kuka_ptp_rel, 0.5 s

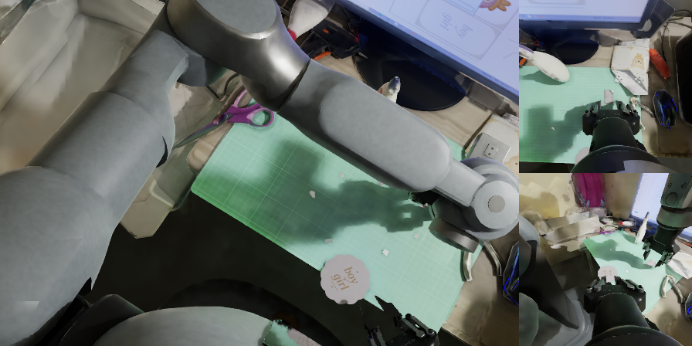R joints -21 16 -87 131 39 -7 18, 204 -79 62, 37 63 -69, 86 -51 0, 24. L joints 1 -81 72 -88 -145 -1 -74, 404 -90 19, 22 0 -97, 3 -100 0, 47. Camera 84 40 1016, 21 13 -97, 53 -85 0

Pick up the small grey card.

R: GRIP(23.9)
L: PTP_REL {A1 -0.79, A2 -0.51, A3 1.87, A4 0.62, A5 -0.98, A6 -0.70, A7 1.58}
L: GRIP(45.6)
